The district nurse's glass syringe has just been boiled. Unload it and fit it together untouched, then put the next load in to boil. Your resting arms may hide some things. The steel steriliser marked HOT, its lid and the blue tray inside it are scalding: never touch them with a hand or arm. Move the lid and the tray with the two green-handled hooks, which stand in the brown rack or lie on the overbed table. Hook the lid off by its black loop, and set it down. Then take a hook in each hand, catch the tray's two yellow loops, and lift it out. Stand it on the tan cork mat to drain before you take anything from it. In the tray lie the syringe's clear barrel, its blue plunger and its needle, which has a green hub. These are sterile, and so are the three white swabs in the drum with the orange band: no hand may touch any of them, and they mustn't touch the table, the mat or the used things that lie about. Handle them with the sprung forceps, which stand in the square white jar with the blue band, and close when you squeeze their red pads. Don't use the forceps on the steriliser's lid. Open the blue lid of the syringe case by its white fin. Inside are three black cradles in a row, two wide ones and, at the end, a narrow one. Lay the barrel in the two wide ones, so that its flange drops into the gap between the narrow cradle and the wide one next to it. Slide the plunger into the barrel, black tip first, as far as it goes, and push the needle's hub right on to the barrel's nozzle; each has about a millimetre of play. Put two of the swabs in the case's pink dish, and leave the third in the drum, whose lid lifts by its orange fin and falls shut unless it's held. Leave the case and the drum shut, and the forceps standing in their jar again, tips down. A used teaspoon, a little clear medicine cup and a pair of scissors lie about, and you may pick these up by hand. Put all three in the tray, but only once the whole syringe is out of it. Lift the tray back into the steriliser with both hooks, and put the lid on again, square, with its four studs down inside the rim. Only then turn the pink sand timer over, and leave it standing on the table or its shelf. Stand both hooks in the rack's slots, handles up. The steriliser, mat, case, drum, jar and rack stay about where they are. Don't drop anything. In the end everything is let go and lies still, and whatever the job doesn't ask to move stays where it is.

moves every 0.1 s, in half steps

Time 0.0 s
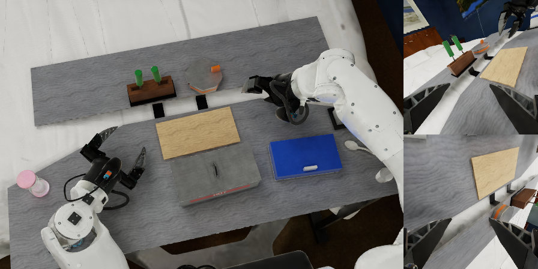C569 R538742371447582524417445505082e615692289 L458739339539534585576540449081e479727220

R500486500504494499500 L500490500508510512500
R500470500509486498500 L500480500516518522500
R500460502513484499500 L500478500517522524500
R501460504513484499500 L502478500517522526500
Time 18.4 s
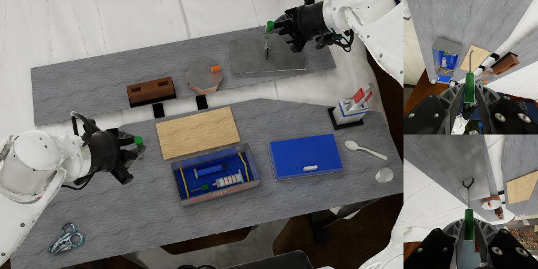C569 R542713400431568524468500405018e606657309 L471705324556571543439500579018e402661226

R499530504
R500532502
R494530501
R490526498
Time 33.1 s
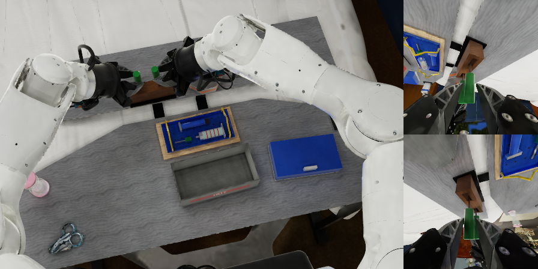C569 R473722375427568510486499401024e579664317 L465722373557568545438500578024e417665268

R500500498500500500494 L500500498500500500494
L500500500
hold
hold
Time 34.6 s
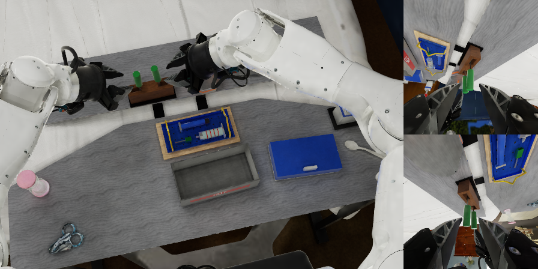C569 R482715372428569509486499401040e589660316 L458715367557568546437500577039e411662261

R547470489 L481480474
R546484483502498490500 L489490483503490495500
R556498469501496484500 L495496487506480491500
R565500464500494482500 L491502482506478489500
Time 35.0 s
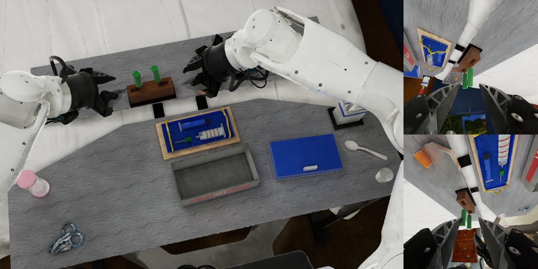C569 R493713367433574508488500401040e597656313 L455712364555564554429501571039e407662253

R543498480500496488500 L499502487501488494500
R541500480500498488500 L499504487503488495500
R554506466501496484500 L498500489506482489500
R565506462502494482500 L494508480505480487500
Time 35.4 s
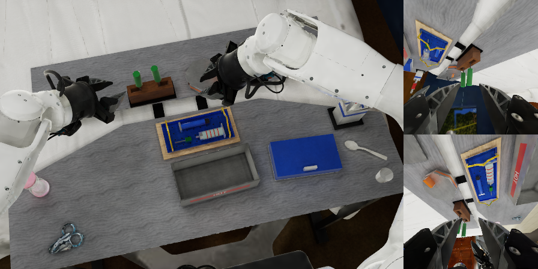C569 R503714362442581506491502400040e603653311 L454713361552559562421504562039e405664245

R544500476500496488500 L499504487504488493500
R544500476500498488500 L499506485504488493500
R554506466500496482500 L499504485506482489500
R565506462500494480500 L496510481505480487500
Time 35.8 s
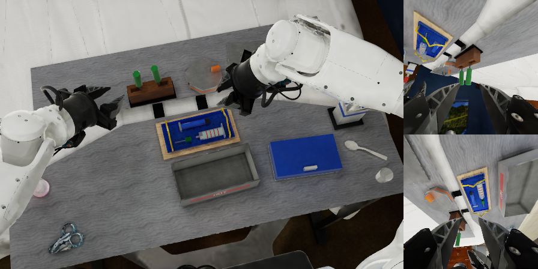C569 R513715355451587505494502400040e609649307 L453713359548553570415507552039e403665239

R542500476500496488500 L499508485504488493500
R542500476500498488500 L497508487504488493500
R554506466501496484500 L497504485507484487500
R563506462500494482500 L496510481507482485500
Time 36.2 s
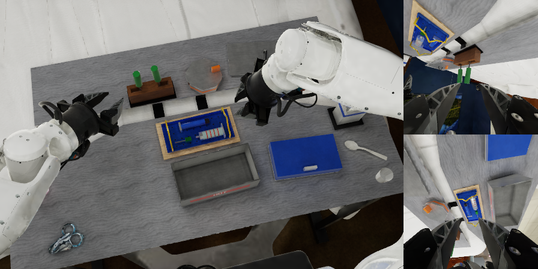C569 R523717349461592504498503400040e614646303 L452713356543545578410512543039e403665233

R544502476500498488500e518472481 L499510485504488491500
R542500476500498488500e516470481 L499512484504490491505
R556502469501496484500 L495506485507486487505
R565502464502494482500 L494514478505482487500
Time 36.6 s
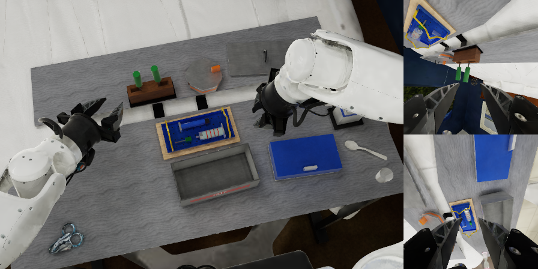C569 R534718343471596503501503400040e618642299 L451714354539538584408518534043e402665229

R542502476500496488500 L499510485504488491500
R540502476500498488500 L501510484504490489500
R554506466499496484500 L495508485507486485500
R563506460500496482500e521474470 L496514479507484485500
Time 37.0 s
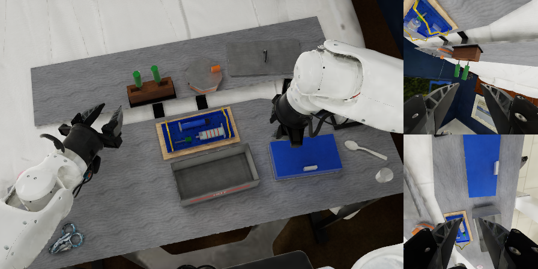C569 R544719337481598502504503400040e622640295 L450715351533530589407525526044e402665225

R540502476500498488500e510476480 L497512485504490491500
R539506479503496486500 L499512484504490489500
R551518470502494482500 L495506485510486484500
R555522460500496482500 L496514479508484483500
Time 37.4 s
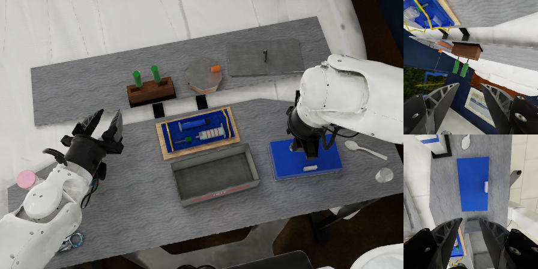C569 R554722331493600503507503400040e624637291 L449716348527521594407533519044e402665224

R552528464500496480500 L495514476508484481500
R548532467498494479500e495480497 L497514477510486480500
R539532471498494481500e489478502 L496516479508488483500
R528526481501494484493 L502512488499492473500
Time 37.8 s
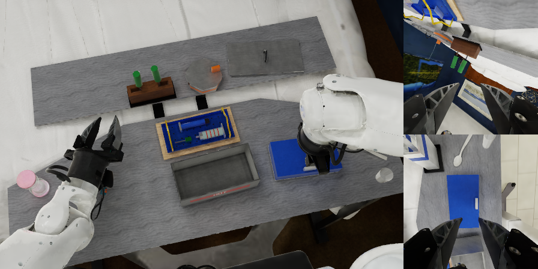C569 R562727325505600502510501401040e625635290 L448717344520512597410542513044e403667223

R521524486501496486493 L503506495493494466500
R515520487500498490495 L502502498494496468500
R513518488500498492500 L502500500497498475500
R510514490499498494500e486482507 L500502500496498481500
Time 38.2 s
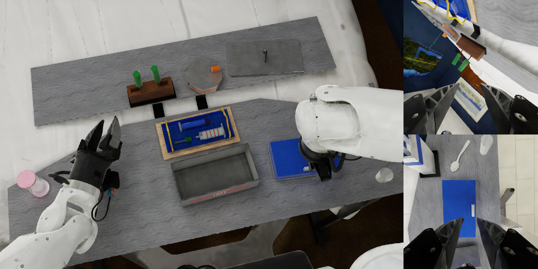C569 R566732323512599502512501401033e623634291 L448718344519512597423563508044e403667223

R510512492499498494500e484478507 L500500500497498485500
R509508496501496494500 L502500500497498485500
R507508495 L502500500497498485500
R507510493501498496500 L502500500497498485500
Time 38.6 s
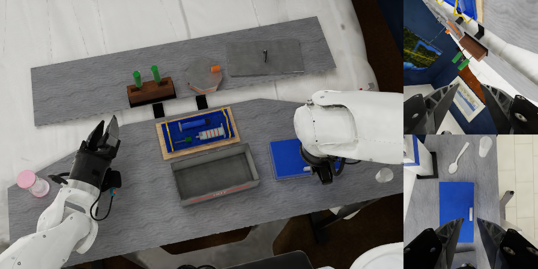C569 R567734322515599503513501401033e621632292 L448718344519512597430571505044e403668223

R507510493499498494500e484482509 L502500500499500487500
R505506495e480476508 L504500499490494449500
L502502500482488410500
R501498504 L504500499480488398500e504518491
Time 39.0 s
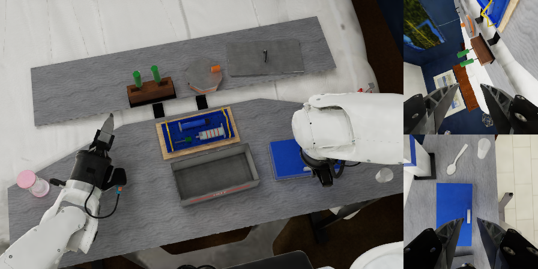C569 R568735321518598502514500401033e619629293 L448718344519512597470595494044e403668223

L502500500480488398500e504518491
Re487478501 L500502500480486398500
Re484472501 L500500500480486398500
R501496504 L500500500480486398500
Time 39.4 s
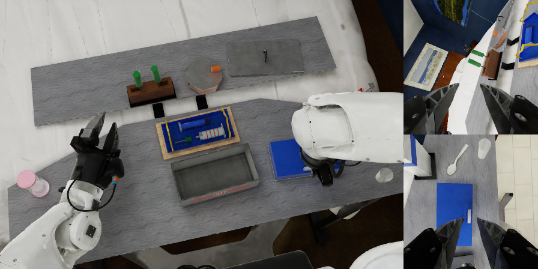C569 R568735321518598503514500401033e617627294 L448718344519512597546587480044e403670222

R500500502 L500500500480486398500
L502500500480486398500
Re482472500 L502500498480488398500
Re478466499 L502500498480488398500
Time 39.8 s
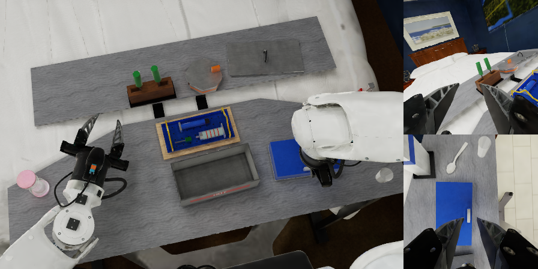C569 R568735321517598502514500401033e616625294 L448718344519512597594526478044e403671221

R504496503 L500502500480488400500
L500500500489492445500
L500500500497498487500e502508492
Le501508494
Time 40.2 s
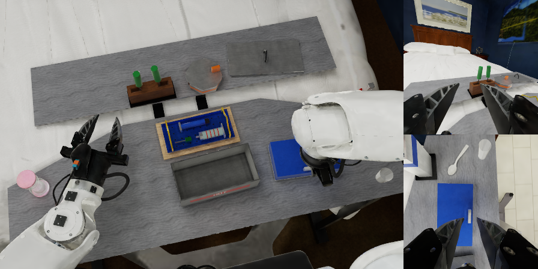C569 R568735321518598503514500401033e615623294 L448718344519512597598491482044e404671221

hold
hold
hold
hold
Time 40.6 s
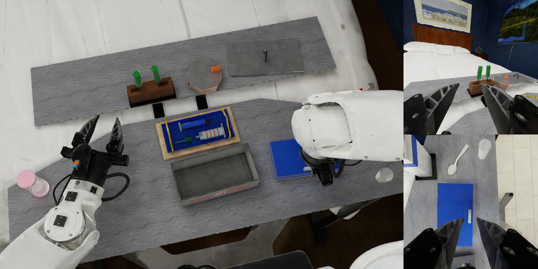C569 R568735321518598503514500401033e614623294 L448718344519512597598491482044e404672220

hold
hold
hold
R502516500
R506530501
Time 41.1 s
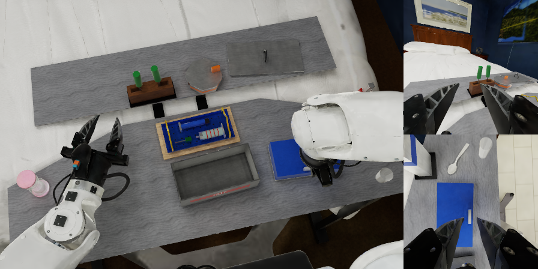C569 R568737321518598503515500401033e614623295 L448718344519512597598491482044e404672220

R508534502
R508532502e483498515
R506528501e479492514
R510524502
